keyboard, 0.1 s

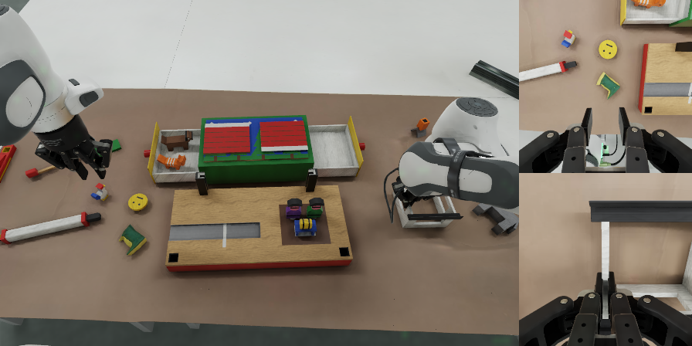R 393 764 439, 0 100 0, 100 0 2, 7. L -344 563 394, 0 100 0, 100 0 3, 34. Camera 827, 0 82 57, 100 0 0

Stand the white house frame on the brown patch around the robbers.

R> a2 r12 x7 L> x1
